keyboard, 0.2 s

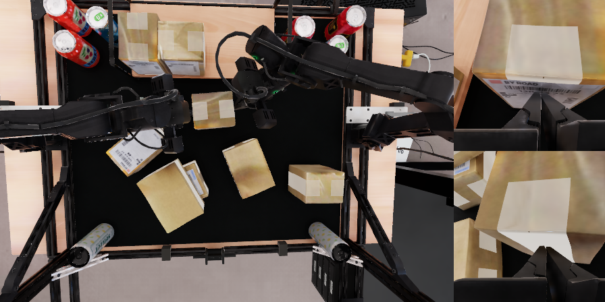R 68 634 66, -58 71 -40, -27 30 92, 0. L -53 633 49, 66 74 13, 13 6 -99, 0. Camera 751, 7 99 -8, 100 -7 0

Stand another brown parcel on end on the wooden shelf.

R> r4 L> r4
